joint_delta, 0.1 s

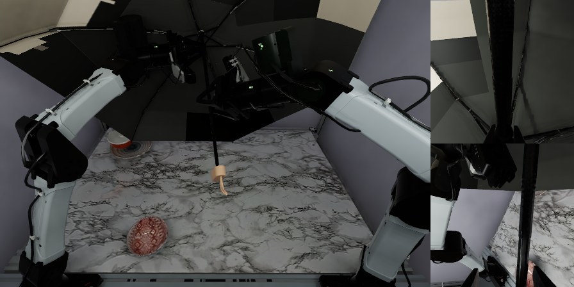R joints 53 101 120 -45 -12 46, 273 16 423, 38 83 -42, 44 -56 -71, 49. L joints -26 124 138 -7 49 107, 460 36 495, 27 -96 9, 40 3 -92, 17. Camera -166 5 668, 77 -2 -64, 0 -100 2

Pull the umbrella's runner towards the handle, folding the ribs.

R498504481460485513511 L498497509497488492483
